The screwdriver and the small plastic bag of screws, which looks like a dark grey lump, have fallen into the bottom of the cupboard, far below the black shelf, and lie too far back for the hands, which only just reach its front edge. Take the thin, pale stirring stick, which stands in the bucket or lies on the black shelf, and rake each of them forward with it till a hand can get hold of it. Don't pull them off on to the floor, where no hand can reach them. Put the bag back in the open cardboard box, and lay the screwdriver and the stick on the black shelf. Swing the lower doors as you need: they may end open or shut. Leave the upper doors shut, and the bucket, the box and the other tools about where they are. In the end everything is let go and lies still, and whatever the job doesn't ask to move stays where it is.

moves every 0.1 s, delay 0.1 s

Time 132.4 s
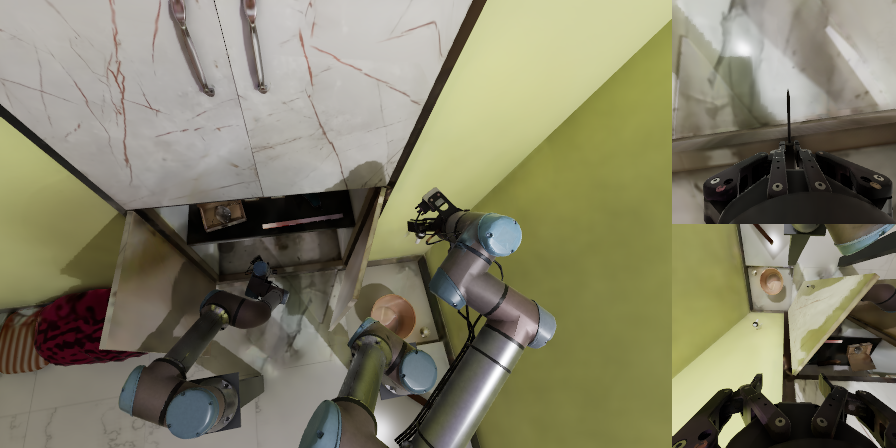C567 R581699338492587548401500483087 L439989373500598517400500498017

L500483501
L500489501
L500493501
L500497501
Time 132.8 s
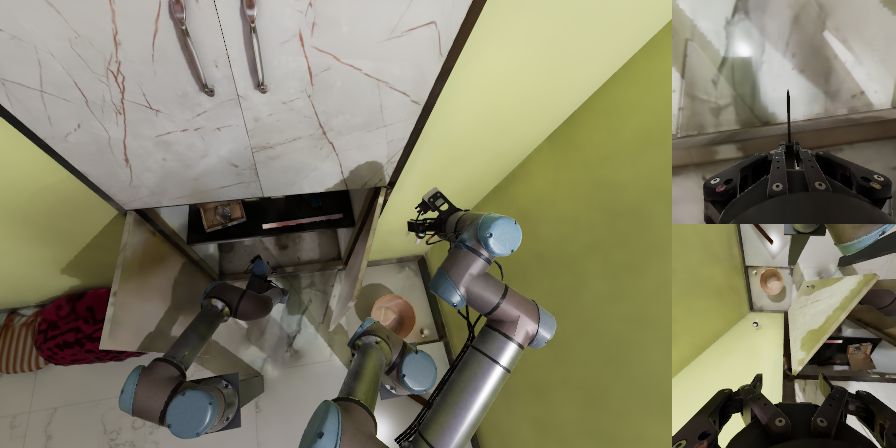C567 R581699338492587548401500483087 L439984373500598517400500498017

L500498501
hold
hold
hold
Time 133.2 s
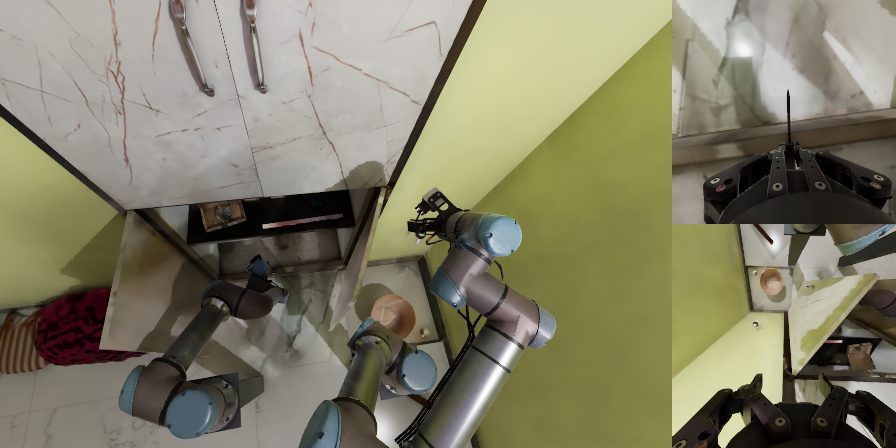C567 R581699338492587548401500483087 L439984373500598518400500498017

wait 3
L501499500
L504495500499502500490
L509488500497504501490
L514480498495507501490
L520470496493510502490
L524459492491512502490
L527448487490515502490
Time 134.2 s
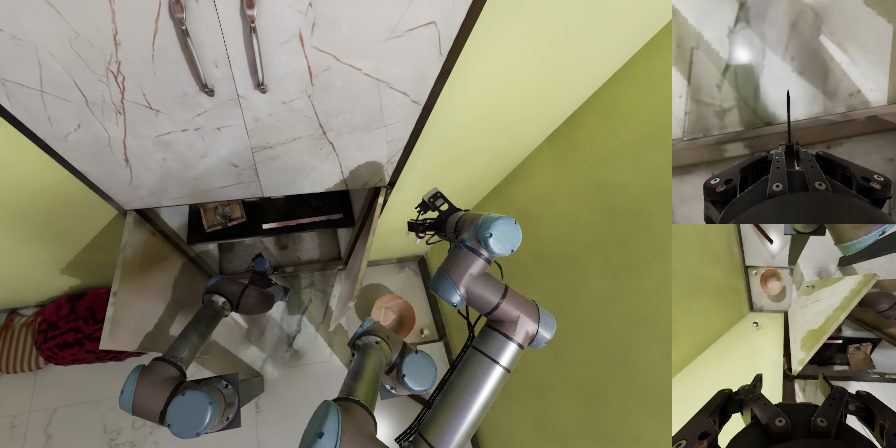C567 R581699338492587548401500483087 L441980373499599514400499502017

L529437481489517502490
L529427474487519503490
L528417465486520503490
L526408456486521503490
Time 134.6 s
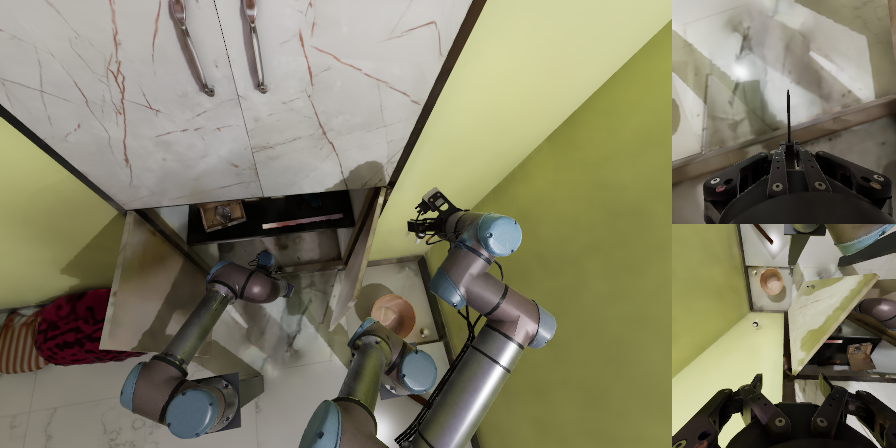C567 R581699338492587548401500483087 L449963369498600504402498518017

L522401446485521502490
L518395437485521502490
L512392429485521502490
L507417443488516501490
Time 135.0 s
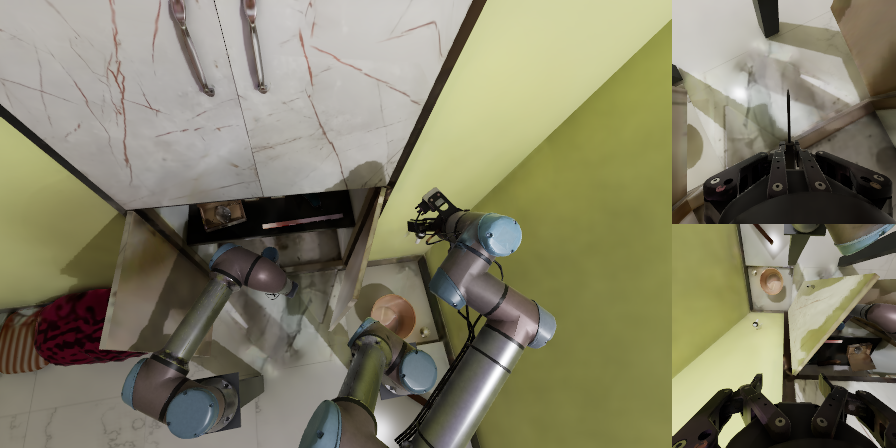C567 R581699338492587548401500483087 L454942358496600494406499533017

L503418439489516501490
L499419436489515501490
L496415430488516501490
L492415426488516501490
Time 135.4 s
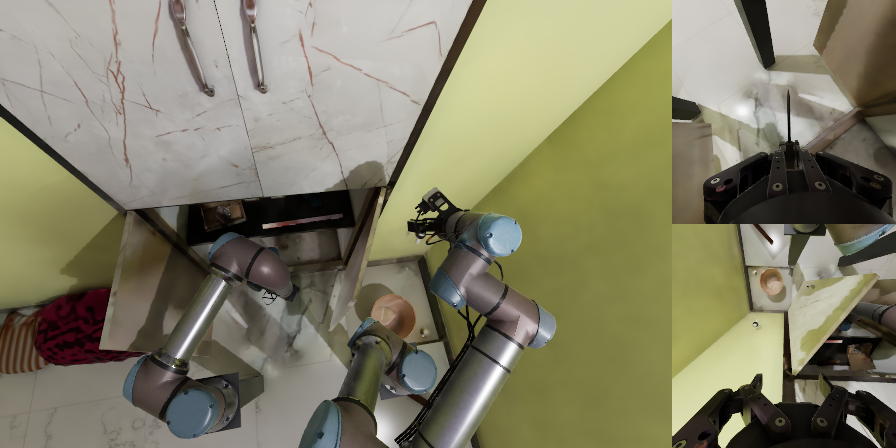C567 R581699338492587548401500483087 L454921343494599484411501546017

L490420428489514501490
L488430434490513501490
L489442444492510500490
L491458458494507500490
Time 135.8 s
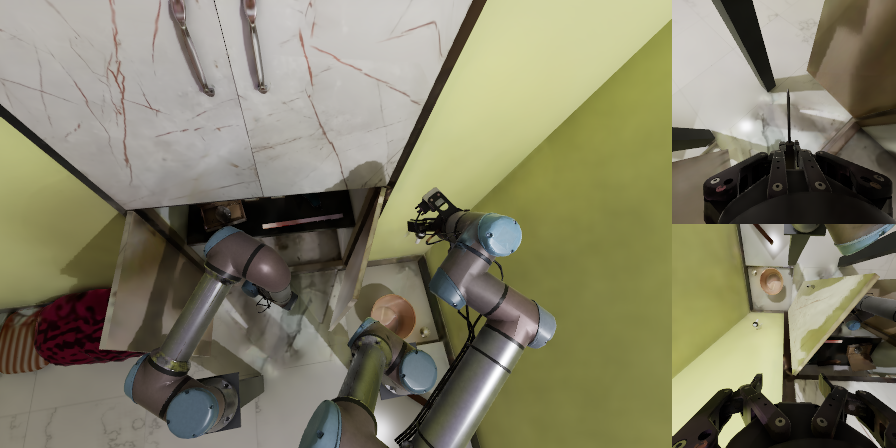C567 R581699338492587548401500483087 L452900325490596476418506557017

L494473473496505500490
L497485484498503500490
L498492491
L499496495
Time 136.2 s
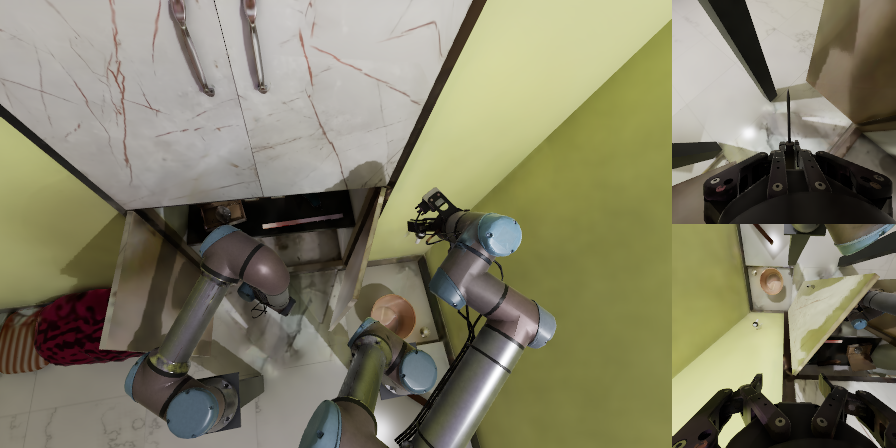C567 R581699338492587548401500483087 L450894319489596473420508560017

L500498497
hold
hold
hold
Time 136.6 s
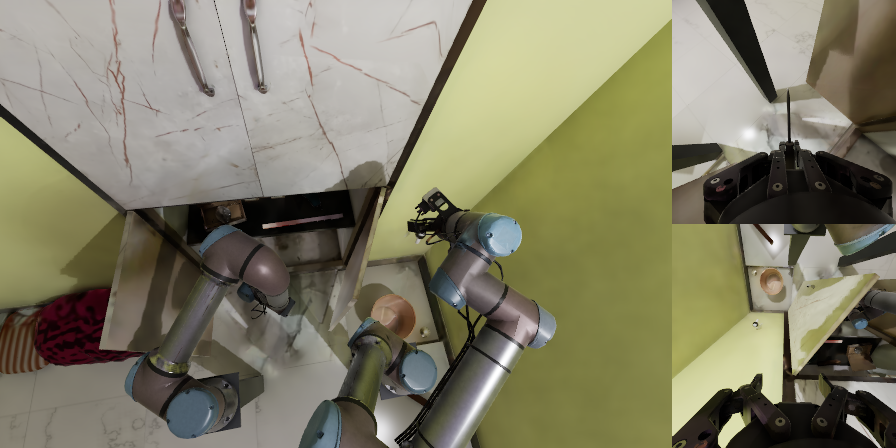C567 R581699338492587548401500483087 L450893318489596473421508560017

L504491511501498497490
L510464540504494487490
L512424578510490475490
L510428573509491477490
L502391600515489469490
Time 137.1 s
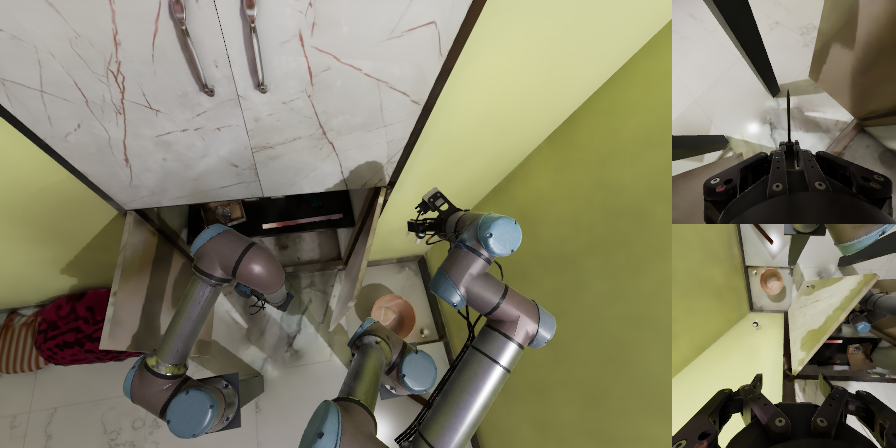C567 R581699338492587548401500483087 L453883328502597477419515557017

L498412577512492477490
L485381592518491472490
L485407570514493479490
L475389574518493477490
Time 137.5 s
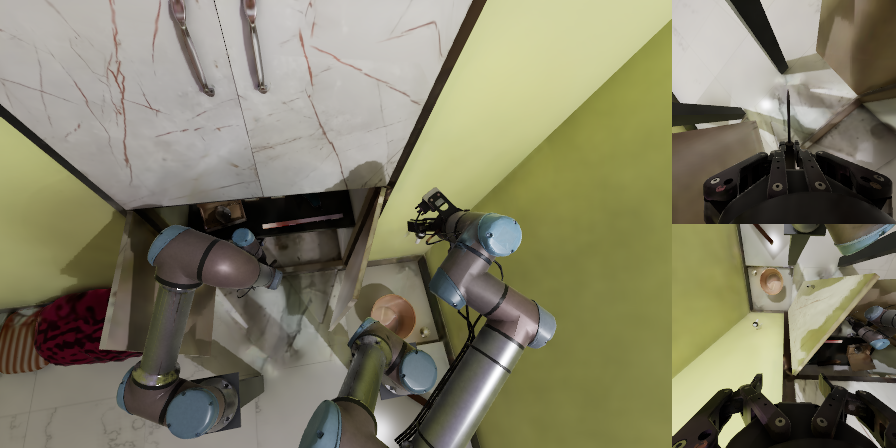C567 R581699338492587548401500483087 L453862346522597487419526553017

L479416553513495484490
L478423545513496486490
L484448530509497491490
L489466519506498494490
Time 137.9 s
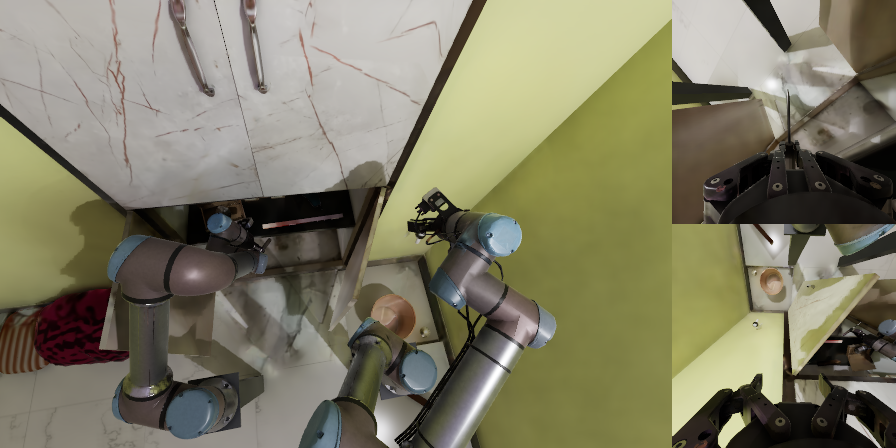C567 R581699338492587548401500483087 L448841361537593500421532553017

L493481511503499497490
L496491506
L498496503
L498498502
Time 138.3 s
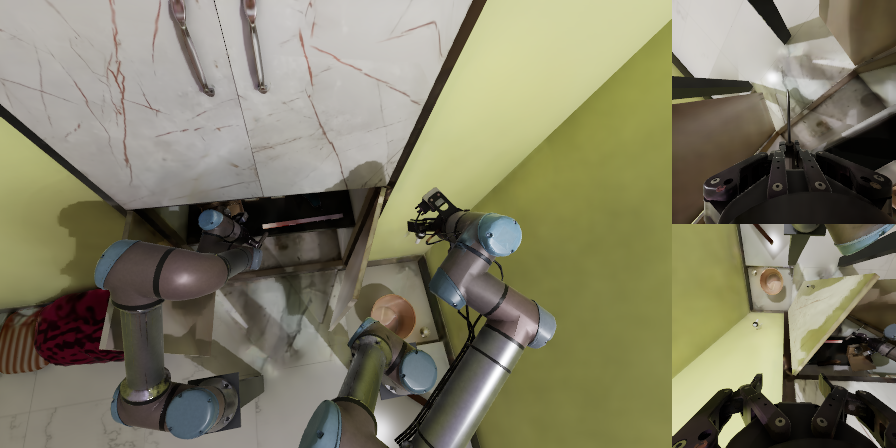C567 R581699338492587548401500483087 L447834364541591504422533554017

L499499501
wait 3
L500502507500499501490
L498506524501498505490
L496511549502496510490
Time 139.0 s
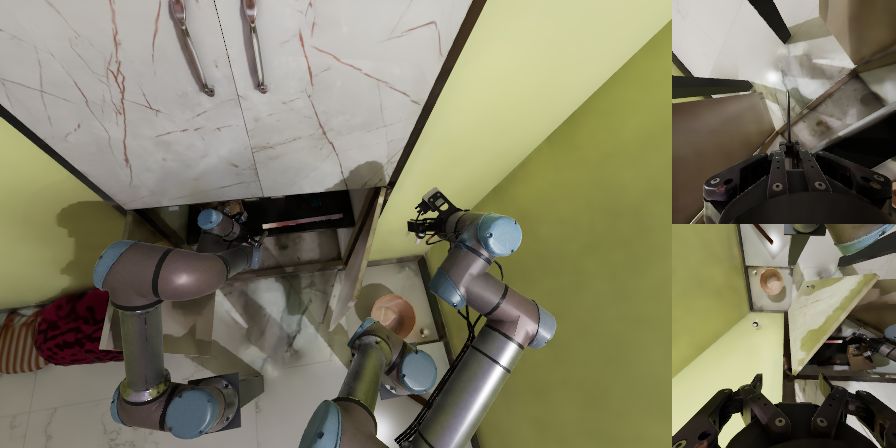C567 R581699338492587548401500483087 L446834365541591504422532553017

L495516575503495516490
L495517596504493520490
L495515607505492523490
L496511608506491523490
